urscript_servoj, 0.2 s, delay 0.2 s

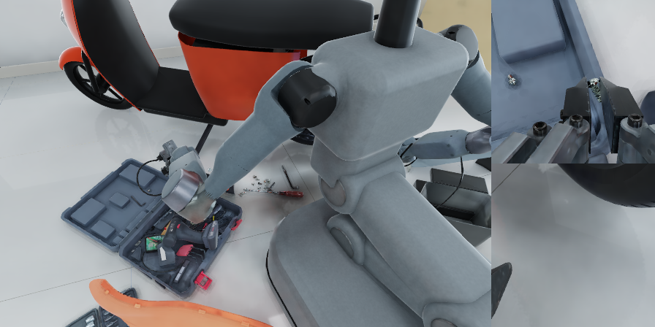R joints -105 55 30 92 24 6 -12, 290 -335 98, 76 22 -60, 28 -96 0, 101. L joints 54 -43 4 -74 -71 16 -25, 539 461 103, 64 20 -74, 29 -96 0, 9. Camera -390 541 1033, 62 -32 -71, -46 -89 0
servoj([-1.8373, 0.9657, 0.5286, 1.6076, 0.4202, 0.1093, -0.2028]) # right
rq_move(0) # right
servoj([0.9386, -0.7471, 0.0643, -1.2855, -1.2389, 0.2723, -0.4388]) # left
rq_move(231) # left

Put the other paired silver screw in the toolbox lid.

servoj([0.8555, -0.8087, 0.0598, -1.0287, -1.1657, 0.2492, -0.2792]) # left
rq_move(255) # left
